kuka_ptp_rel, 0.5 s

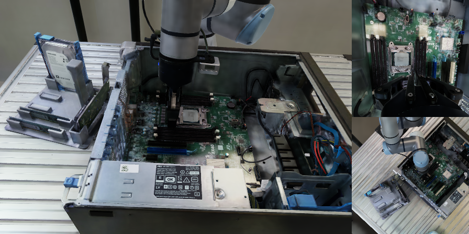R joints 51 -96 151 -154 -85 54, 348 -81 40, 17 -1 -98, 98 -4 17, 8. Camera 762 -104 473, -70 5 -71, 2 100 6

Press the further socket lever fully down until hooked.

PTP_REL {A1 0.01, A2 -0.16, A3 -0.02, A4 0.22, A5 0.02, A6 0.02}
GRIP(0.3)
